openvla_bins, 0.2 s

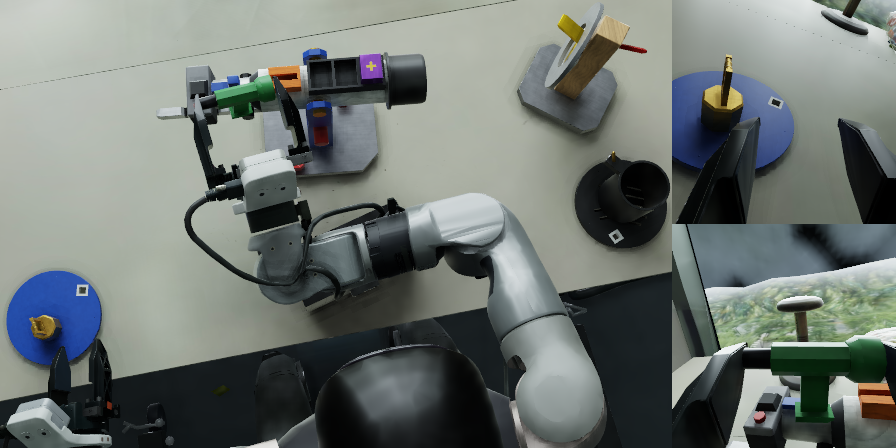R -96 -124 728, -26 -97 -3, 95 -26 18, 72. L -296 147 866, -13 -92 37, 93 -24 -27, 43. Camera 933, 0 -20 -98

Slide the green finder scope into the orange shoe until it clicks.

129 116 132 134 142 142 94 113 126 139 115 99 117 133
